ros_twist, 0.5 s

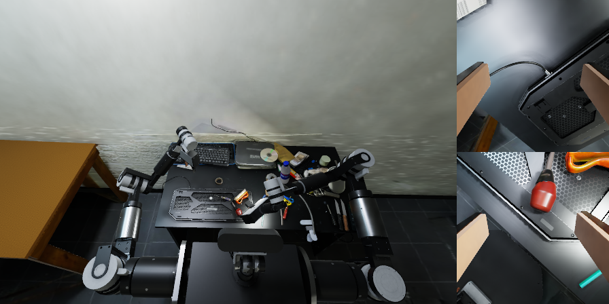R 317 -38 138, 28 37 -89, 68 -73 -9, 59. L 570 277 161, 0 0 -100, -64 -76 0, 59. Camera -112 61 1129, 64 0 -77, 2 -100 2

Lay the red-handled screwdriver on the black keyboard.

finished: true
